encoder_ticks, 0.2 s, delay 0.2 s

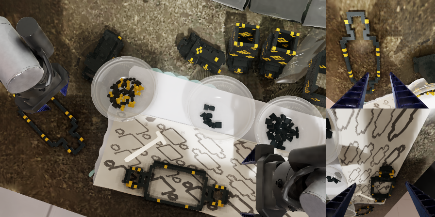R joints -41 -66 36 -121 -83 82 42, 275 -160 90, -6 25 -97, -97 -24 0, 103. L joints -34 64 -27 -103 69 92 -9, 340 306 50, 0 0 -100, 89 -45 0, 45. Camera 199 -1 964, 21 7 -98, 30 -95 0
1585,1301,2462,667,1100,2981,2530,103,1665,2772,1737,872,2838,3098,1947,45

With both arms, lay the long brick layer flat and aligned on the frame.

1633,1283,2451,621,1138,2940,2635,103,1657,2783,1721,870,2845,3087,1943,45
